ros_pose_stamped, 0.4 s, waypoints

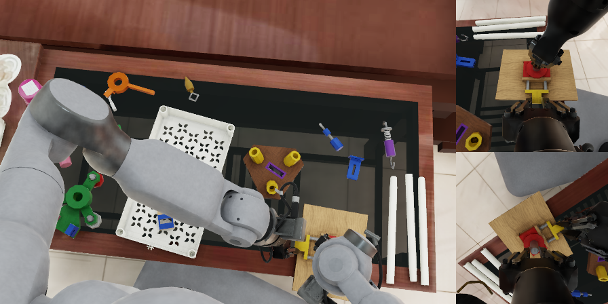R 325 -167 60, 25 -7 -97, 25 97 -1, 20. L 305 -95 25, 13 -45 -89, -96 -28 0, 21. Camera 120 -5 1193, 26 12 -96, 43 -90 0
right_pose: {position: {x: 0.3245, y: -0.1668, z: 0.0602}, orientation: {x: 0.127, y: 0.983, z: -0.020, w: 0.129}}
right_gripper: {position: 0.0199}
left_pose: {position: {x: 0.3051, y: -0.0946, z: 0.0249}, orientation: {x: 0.777, y: -0.583, z: 0.190, w: 0.145}}
left_gripper: {position: 0.0213}

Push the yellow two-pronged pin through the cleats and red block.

right_pose: {position: {x: 0.3222, y: -0.1638, z: 0.0594}, orientation: {x: 0.126, y: 0.984, z: -0.016, w: 0.126}}
right_gripper: {position: 0.0000}
left_pose: {position: {x: 0.3060, y: -0.0959, z: 0.0247}, orientation: {x: 0.773, y: -0.585, z: 0.197, w: 0.148}}
left_gripper: {position: 0.0000}
